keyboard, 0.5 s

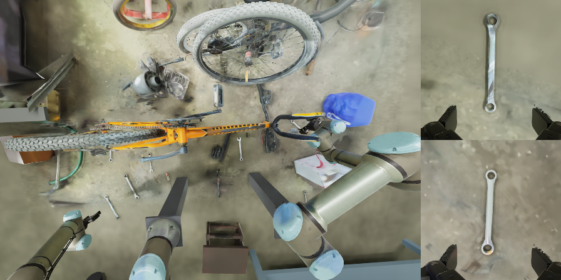R 737 1130 -39, 0 100 0, -64 0 -77, 88. L -828 1068 -698, 0 100 0, -92 0 -40, 88. Camera 1243, 3 99 -13, 100 -3 0

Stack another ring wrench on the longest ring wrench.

L> d24 f152 s48 e1
